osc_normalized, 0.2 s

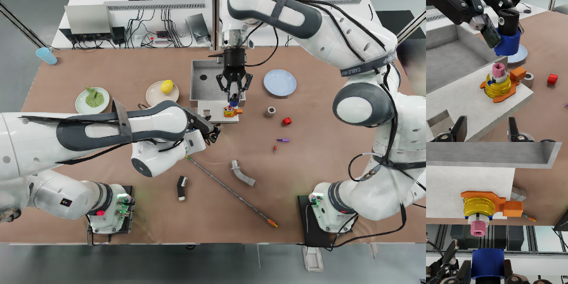R 343 -59 349, -78 -2 -63, 6 -100 -3, 34. L 273 21 291, 66 -54 -53, -63 -78 0, 42. Camera -54 20 937, 35 1 -94, -1 -100 -1

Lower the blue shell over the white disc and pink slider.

[0.000, 0.002, -0.003, 0.000, 0.000, 0.000, 1.00, 0.000, 0.000, 0.000, 0.000, 0.000, 0.000, 0.00]
